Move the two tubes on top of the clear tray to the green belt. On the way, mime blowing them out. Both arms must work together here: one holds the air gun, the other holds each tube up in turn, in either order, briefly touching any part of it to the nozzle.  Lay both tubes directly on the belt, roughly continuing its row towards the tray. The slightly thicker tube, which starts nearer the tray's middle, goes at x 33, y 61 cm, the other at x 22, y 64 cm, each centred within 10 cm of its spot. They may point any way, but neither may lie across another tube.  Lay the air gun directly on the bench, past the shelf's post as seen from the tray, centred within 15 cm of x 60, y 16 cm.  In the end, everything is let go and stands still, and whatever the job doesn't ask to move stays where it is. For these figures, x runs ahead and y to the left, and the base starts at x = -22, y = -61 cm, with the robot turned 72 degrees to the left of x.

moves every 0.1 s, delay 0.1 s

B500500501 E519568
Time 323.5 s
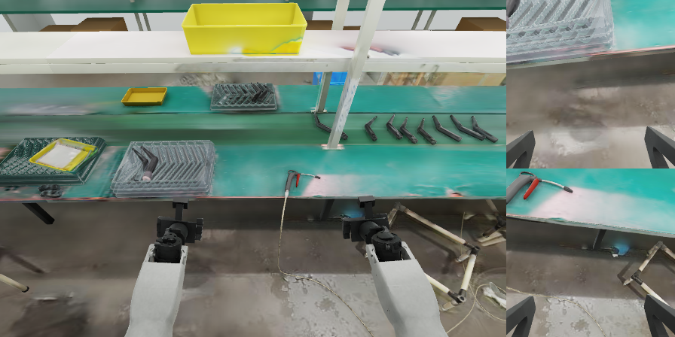C547 R586687362508561579599485502089e578656211 L439687362492561578599515499089e449656211 E500548

R501502499 L497500500 E520567
R501502499 L496500500 E511525
R501501499 L498500500
hold
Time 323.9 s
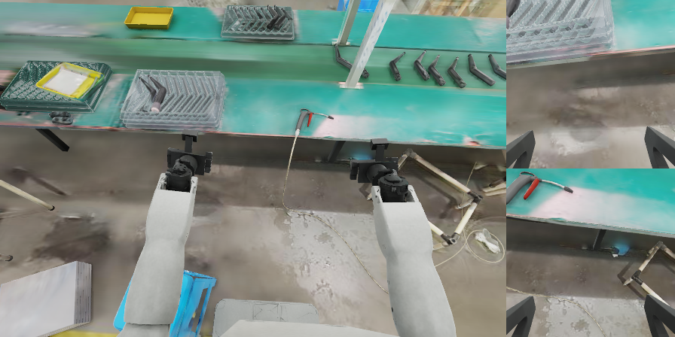C561 R597676360512561578599485497090e582646210 L451676367496561579599515494089e453646217 E504560

B505500501
B510501500
B515501500
B518501500
B519501500
B519501500
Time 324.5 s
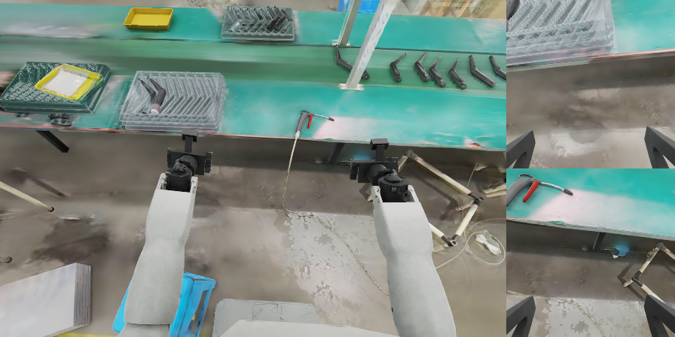C560 R596674364511561578599485497090e582643213 L450674370495561579599515495089e453643219 E504560

B519501500
B520502500
B520502500
B520502500
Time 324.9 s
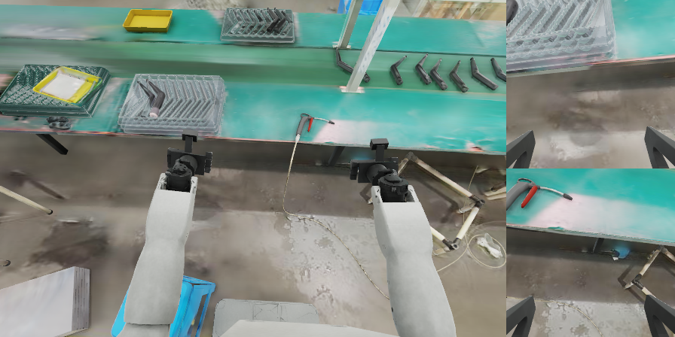C560 R598681361512561578599485497090e583650210 L451681368496561579599515494089e454650216 E504560

B520502500
B519502500
B519502500
B519502500
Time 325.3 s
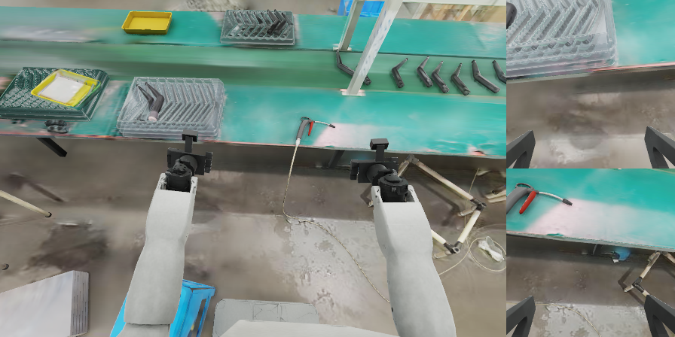C561 R598681361512561578599485496089e582650211 L452681369496561579599515493089e453651218 E504560

B519502500
B519502500
B520502500
B520502499
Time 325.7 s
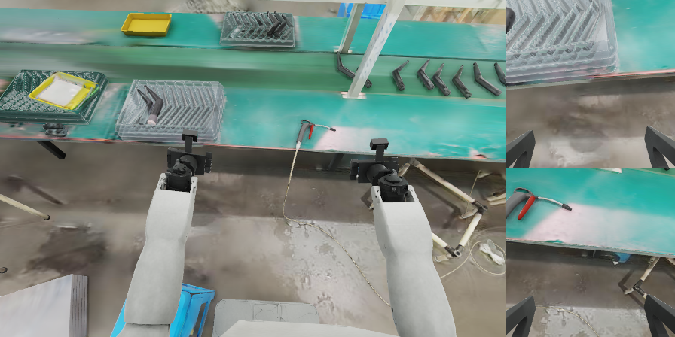C561 R595682359512561578599485497089e579652208 L448682367496561579599515494089e450652215 E504560

B520502499
B520502500
B519502500
B519502500
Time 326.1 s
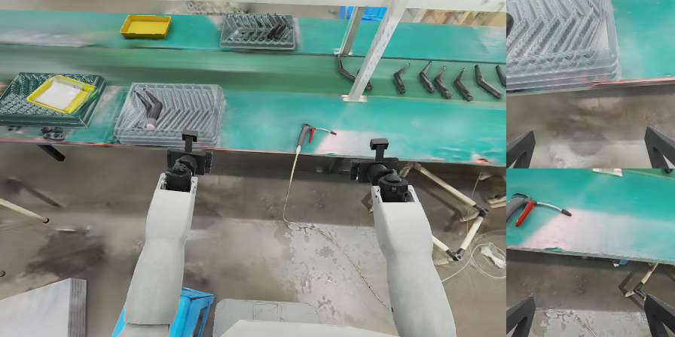C561 R594680358512561578599485497089e578649207 L447680365496561579599515494089e449649214 E504560

B519502500
B519503500
B519503500
B520503500
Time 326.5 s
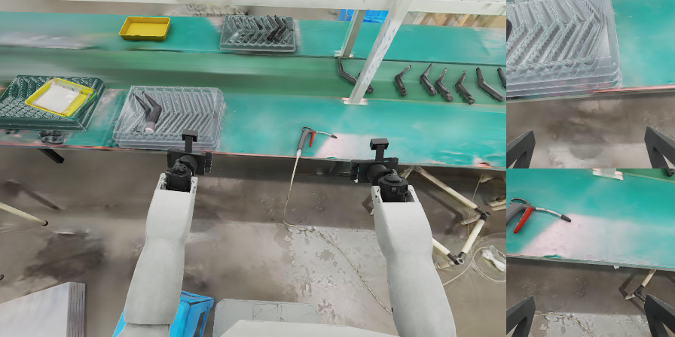C560 R599680360512561578599485496089e582649209 L453680368496561579599515493089e453649217 E504560

B520502500
B520502500
B520502499
B519502500
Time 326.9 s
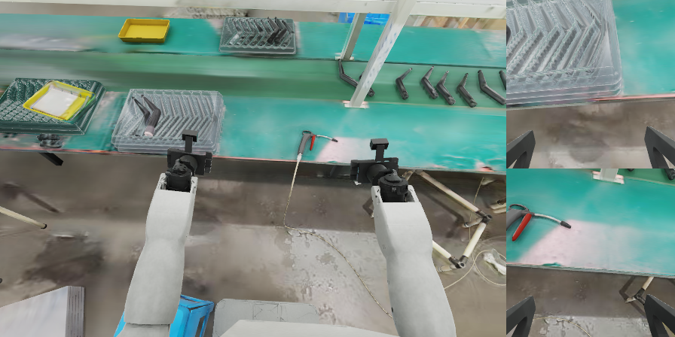C562 R593682360512561578599485497089e578651209 L447682367496561579599515494089e449651215 E504560

B519502500
B519502500
B519502500
B519502500
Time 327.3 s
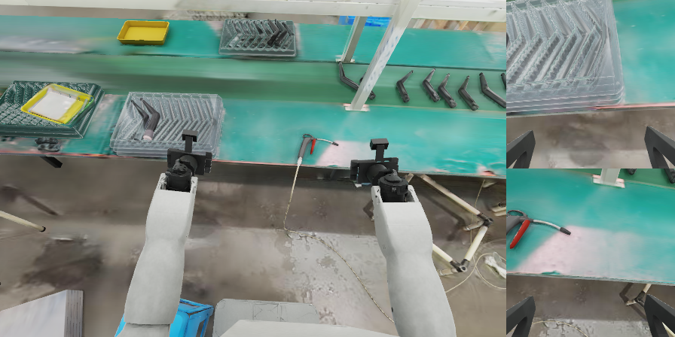C561 R595679359513561578599485496089e578648208 L449679368497561579599515493089e449648216 E504560

B520502500
B520502499
B520502499
B520502500
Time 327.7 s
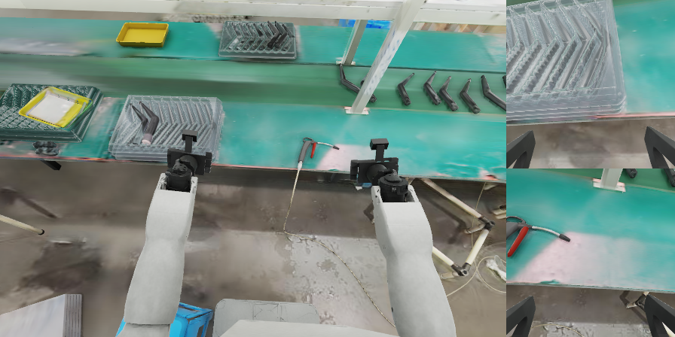C561 R596680358512561578599485496089e580649208 L450680367496561579599515493089e451649215 E504560

B519502500
B519502500
B519502500
B519502499
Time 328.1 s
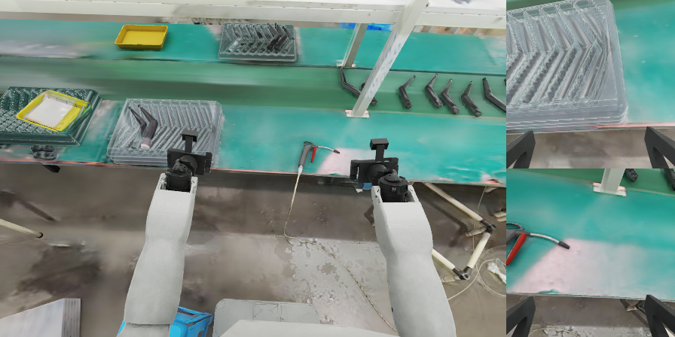C561 R595683355512561578599485496089e578652205 L448683364496561579599515493089e449652212 E504560

B519503499
B519503500
B520503500
B520502499
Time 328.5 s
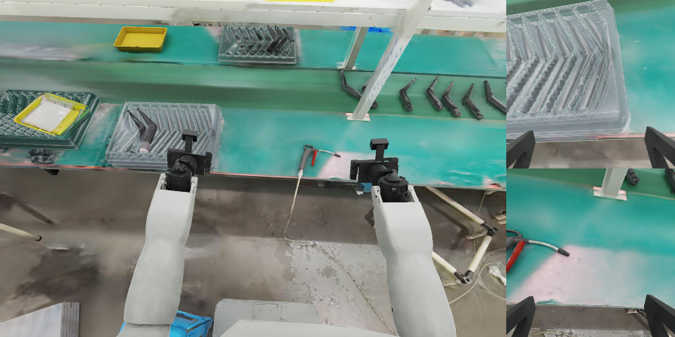C560 R594679362511561578599485497089e579648211 L448679369495561579599515494089e450648217 E504560

B520502499
B520502500
B519502500
B519502500
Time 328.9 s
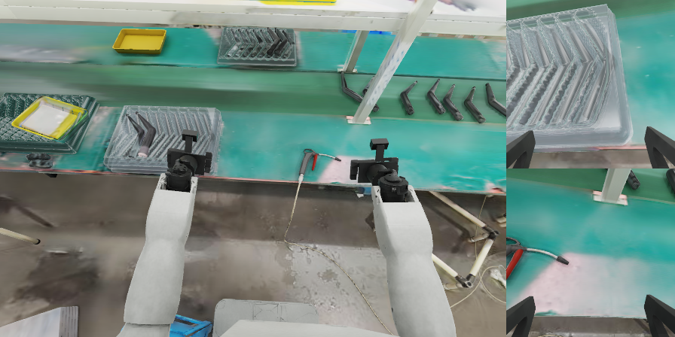C560 R596678360512561578599485497089e580647210 L450678368496561579599515494089e451647216 E504560

B519502500
B519502499
B520502499
B520502500
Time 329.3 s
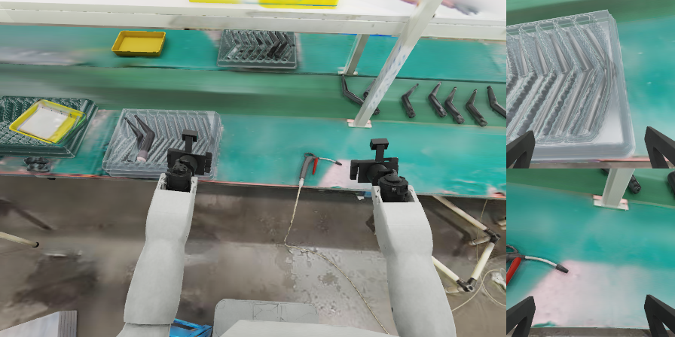C561 R598681357513561578599485496089e581651206 L452682366497561579599515493089e452651214 E504560

B520502500
B520502499
B519502500
B519502500
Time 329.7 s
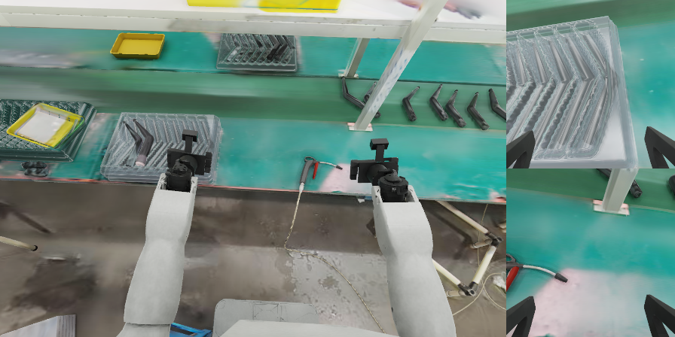C561 R591676359512561578599485496089e575645208 L444676367496561579599515494089e446645215 E504560

B519502499
B519502499
B520502500
B520503500
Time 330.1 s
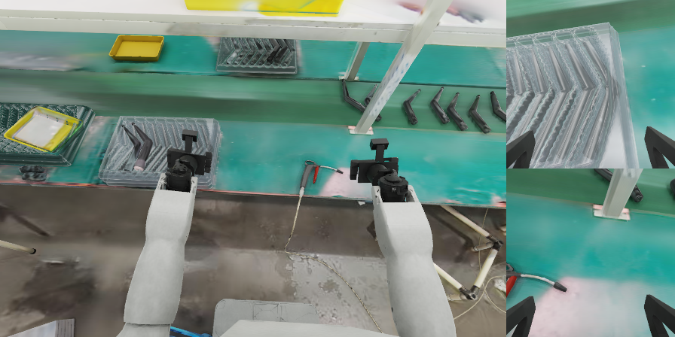C561 R598679356513561578599485495089e580648205 L452679365497561579599515493089e451648213 E504560

B520503500
B519503499
B519502499
B519502500
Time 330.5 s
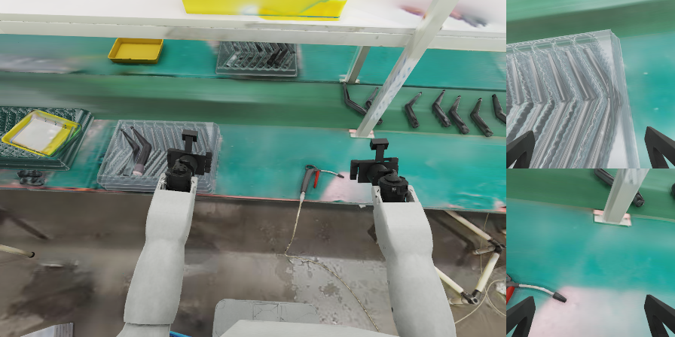C562 R597679359512561578599485496089e581648208 L450679367496561579599515493089e452648215 E504560

B519502500
B520502500
B520502500
B520502499
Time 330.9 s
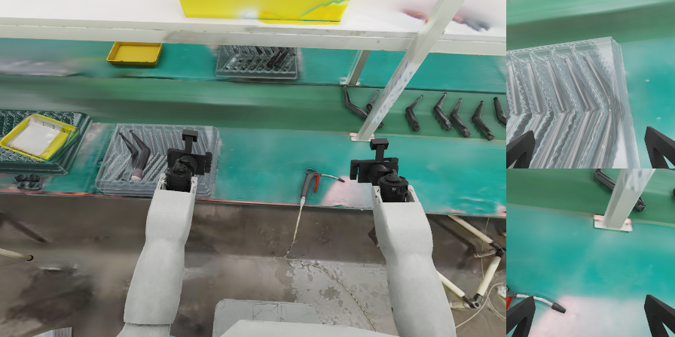C561 R595682358513561578599485496089e578651208 L449682367496561579599515493089e449651216 E504560

B519502499
B519502500
B519502500
B519502500
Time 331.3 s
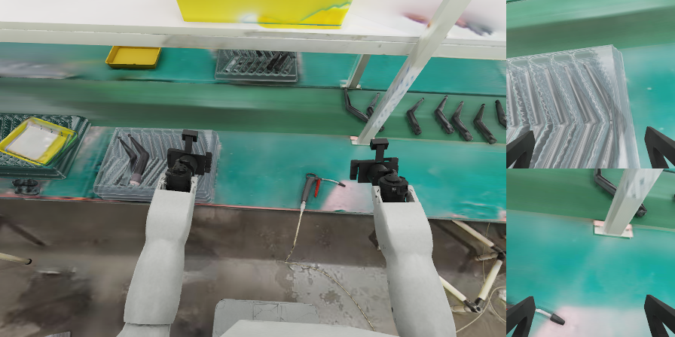C561 R592679352512561578599485496089e576648202 L446679360496561579599515493089e447648209 E504560

B520502500
B520502500
B520502500
B519502499
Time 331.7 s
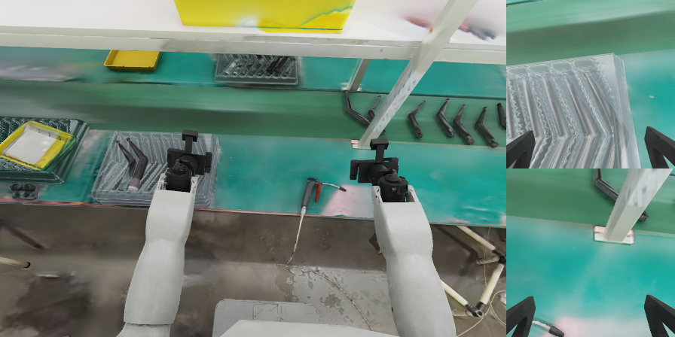C561 R593678358512561578599485497089e578647207 L447678365496561579599515494089e449647214 E504560

B519502499
B519502500
B519502500
B520503499
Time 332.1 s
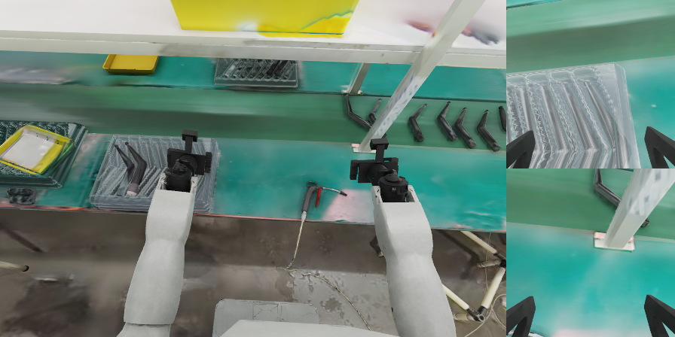C561 R599679355511561578599485498089e585648204 L453679361495561579599515495089e456648210 E504560

B520503499
B520503500
B515502500
B509502500
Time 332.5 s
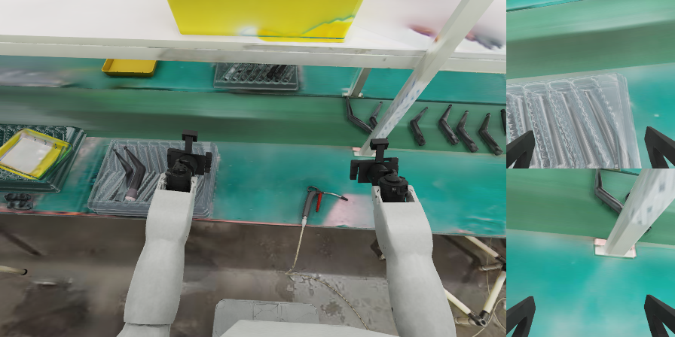C561 R599680359513561578599485495089e581649208 L453680368497561579599515492089e453650216 E504560

hold
hold
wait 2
R491506492498501501500 L488502494499500499500
R482511483497501502500 L476503487498500498500
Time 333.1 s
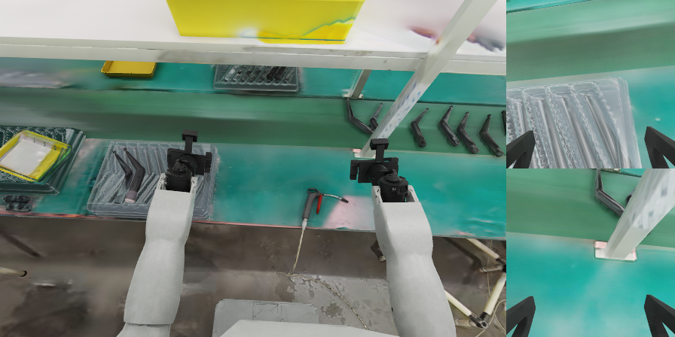C561 R597679355513562578599485496089e579648204 L450679365497562579599514493089e450648212 E504560

R465520469494502504489 L457506475496500498486
R453528459492502506489 L442509467494499498486
R444531454491502507486 L436512463494500497482
R444531452491503507492 L436512462494500497490
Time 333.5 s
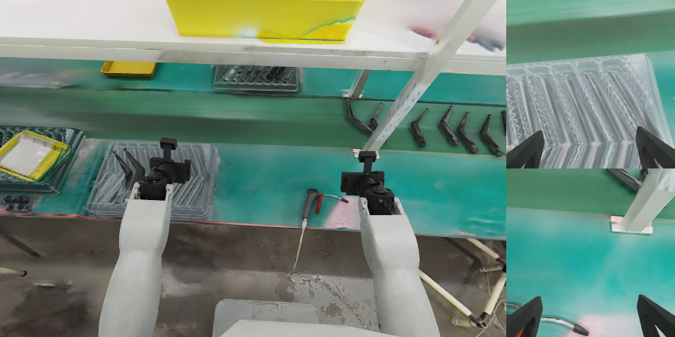C561 R585686344512568572599489493076e570648196 L434681355500566576599509492072e441646206 E504560

R447530452491503507487 L437511462493500497484
R446529452491503507492e469491467 L437510462493500497490
R453526458492503506490e478492471 L446509467494501498488
R460522464493502505495 L453509471495500498493
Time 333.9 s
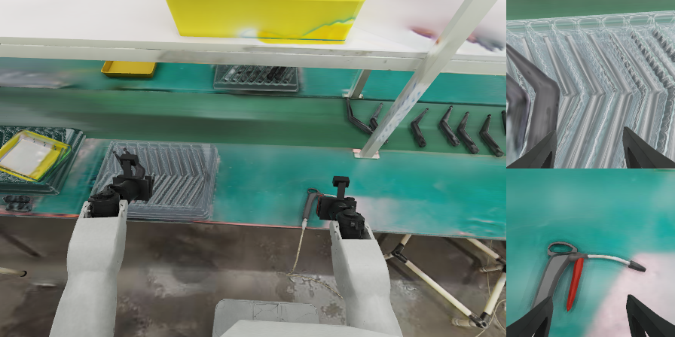C561 R564698325509578563599497490059e556645184 L409684341504571570600503492052e427642196 E504560

R476515475495502503495 L467508479497500498493
R482508484497501502500 L480505486498501499500e482490491
R489503494e507500495 L494504493e489494495
R496500498e511501498 L498503497
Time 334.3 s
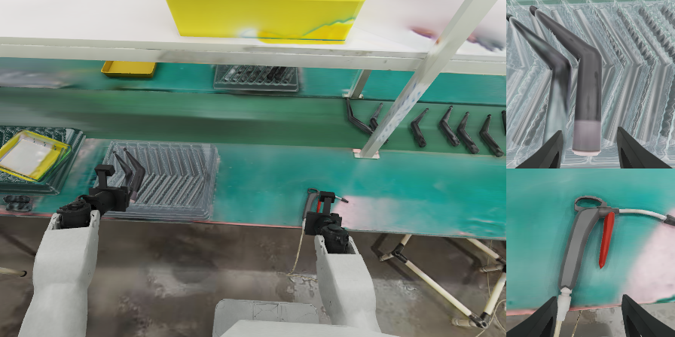C561 R554704316507582557599500488052e551643177 L396686333505574567600500492044e419638192 E504560

R502500500
R506499501
R503499501
R503499501
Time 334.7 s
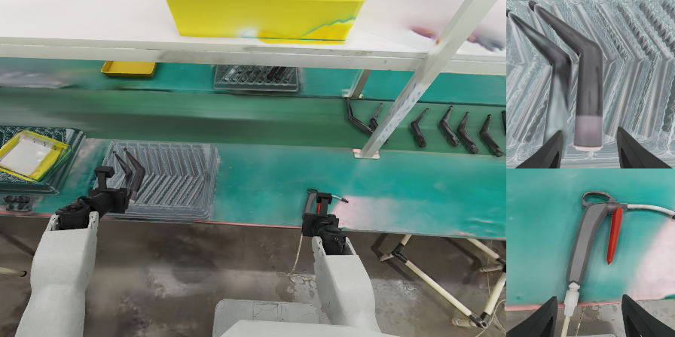C561 R553704315506582557599501489052e553643177 L396687333506574567600500492044e418637191 E504560

R503499501
R503499501
R502499501
hold
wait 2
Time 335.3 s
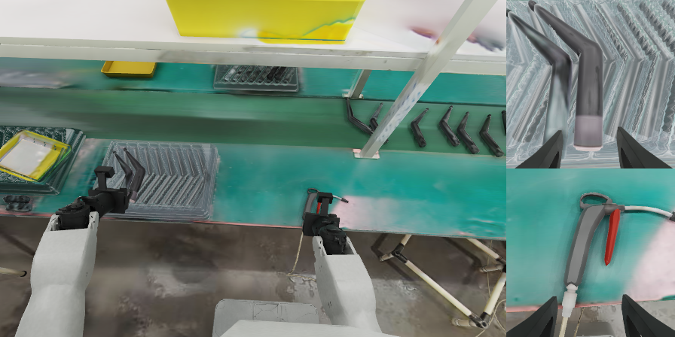C561 R553703315506582557599500489052e554644177 L396687333506574567600500491044e418637191 E504560

hold
Re506501500 Le501500500
Re512502500 Le501500500
Re516502500 Le501500500
R493506505500505500500 L502505508
R492506505501505500500e497501506 L502504508e499501508
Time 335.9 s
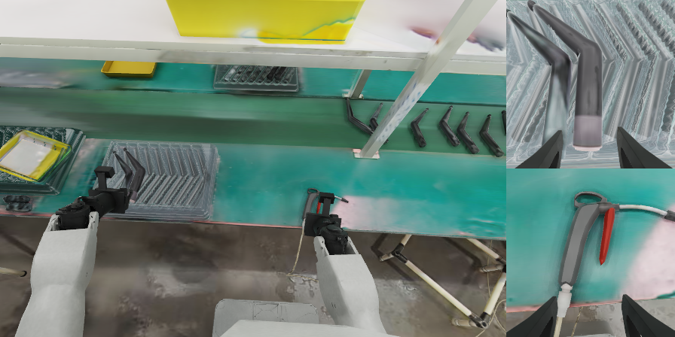C561 R556704316510582557599498485052e557644178 L396687333506574567600500491044e418638192 E504560

R488504503500502502500e505502504 L502501506e499500505
R492501500e516502501 L499498501e499500501
R499507504500506499500 L500504507500501500500
R497507505501506499500e500502507 L500504507e498501508
